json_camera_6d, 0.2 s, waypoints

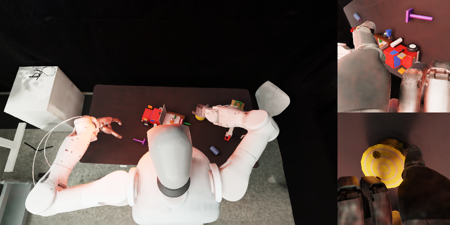R 239 1 1308, 29 -5 96, 83 51 -22, 74, tips -63 -51 199, -64 -141 200, -28 -77 96, -8 -81 89, 9 -89 81. L -297 114 1075, 48 63 61, -25 -56 79, 98, tips -67 38 195, -71 155 196, -29 79 95, -10 81 92, 9 88 82. Camera 1248, 0 -38 -92
{"right": {"position": [0.239, 0.001, 1.308], "rotation": [0.480, -0.856, -0.190, 0.829, 0.514, -0.220], "gripper": 0.074, "thumb": [-0.063, -0.051, 0.199], "index": [-0.064, -0.141, 0.200], "middle": [-0.028, -0.077, 0.096], "ring": [-0.008, -0.081, 0.089], "little": [0.009, -0.089, 0.081]}, "left": {"position": [-0.297, 0.114, 1.075], "rotation": [-0.839, 0.532, 0.114, -0.252, -0.565, 0.786], "gripper": 0.098, "thumb": [-0.067, 0.038, 0.195], "index": [-0.071, 0.155, 0.196], "middle": [-0.029, 0.079, 0.095], "ring": [-0.010, 0.081, 0.092], "little": [0.009, 0.088, 0.082]}}

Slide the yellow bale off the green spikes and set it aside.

{"right": {"position": [0.238, 0.001, 1.308], "rotation": [0.480, -0.858, -0.185, 0.833, 0.511, -0.210], "gripper": 0.094, "thumb": [-0.065, -0.048, 0.199], "index": [-0.066, -0.144, 0.200], "middle": [-0.028, -0.077, 0.096], "ring": [-0.008, -0.081, 0.089], "little": [0.009, -0.089, 0.081]}, "left": {"position": [-0.297, 0.114, 1.075], "rotation": [-0.839, 0.532, 0.113, -0.252, -0.565, 0.786], "gripper": 0.098, "thumb": [-0.067, 0.038, 0.195], "index": [-0.071, 0.155, 0.195], "middle": [-0.029, 0.079, 0.095], "ring": [-0.010, 0.081, 0.092], "little": [0.009, 0.088, 0.082]}}
